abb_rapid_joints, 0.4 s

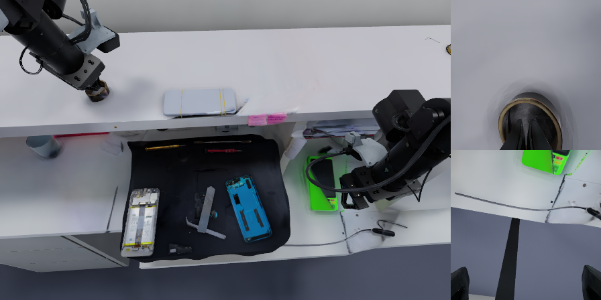R joints -1 84 58 -65 0 -13, 237 -315 102, -1 0 -100, 21 -98 0, 82. L joints -8 121 125 -73 -1 28, 480 246 211, 36 -4 -93, -55 -82 -18, 6. Camera 55 -1 570, 56 -6 -83, -6 -100 3
T_ROB_R: MoveAbsJ [-0.9,84.3,58.4,-64.9,0.1,-12.8], vmax, fine, tool0;
T_ROB_R: g_MoveTo 81.8;
T_ROB_L: MoveAbsJ [-7.8,120.9,125.1,-72.7,-0.6,27.6], vmax, fine, tool0;
T_ROB_L: g_MoveTo 5.6;

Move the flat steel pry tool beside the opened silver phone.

T_ROB_R: g_MoveTo 81.1;
T_ROB_L: MoveAbsJ [-7.3,116.1,122.9,-72.0,-0.1,28.0], vmax, fine, tool0;
T_ROB_L: g_MoveTo 6.5;
